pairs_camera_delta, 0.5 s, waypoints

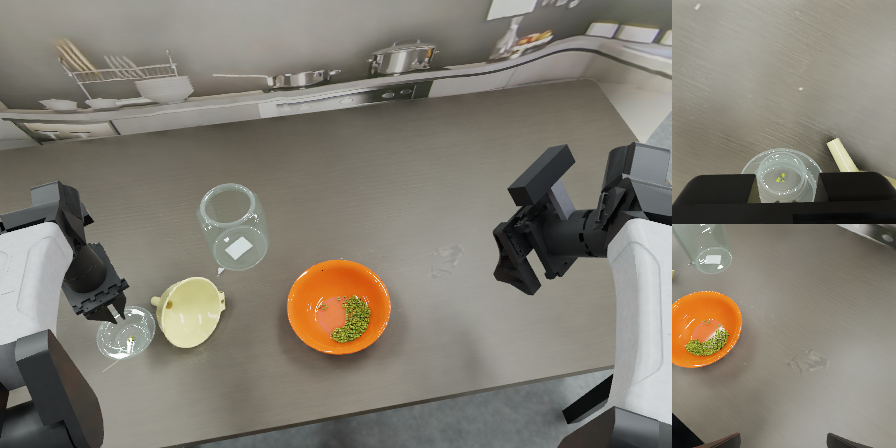R 258 51 711, -47 4 88, 70 -59 40, 74. L -353 149 806, -9 45 89, 82 -48 33, 11. Camera 824, 0 -58 -82

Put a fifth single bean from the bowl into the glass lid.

R: position x=+0 y=+0 z=+0 rotation rx=+0.1 ry=+0.0 rz=+0.0 | L: position x=+62 y=-60 z=-59 rotation rx=+3.0 ry=+1.8 rz=+3.2
